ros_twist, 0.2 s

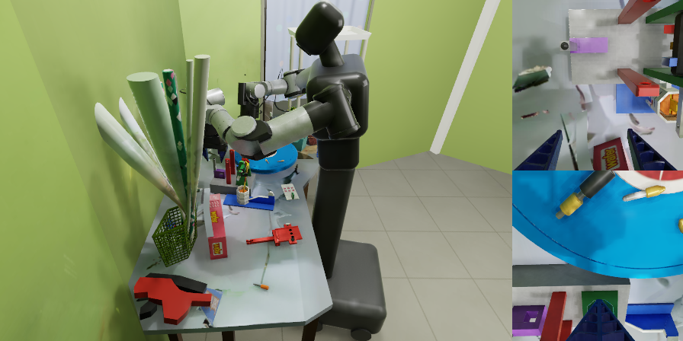R 346 -101 133, -1 26 -97, -100 -3 0, 0. L 446 96 197, 1 -21 -98, -100 -3 0, 57. Camera 58 1124 886, 17 -81 -57, -98 -20 0

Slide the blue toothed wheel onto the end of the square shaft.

right_twist: {linear: {x: 0.001, y: 0.020, z: 0.002}, angular: {x: 0.00, y: 0.00, z: 0.00}}
right_gripper: {position: 0.000}
left_twist: {linear: {x: 0.000, y: 0.000, z: 0.000}, angular: {x: 0.00, y: 0.00, z: 0.00}}
left_gripper: {position: 0.058}
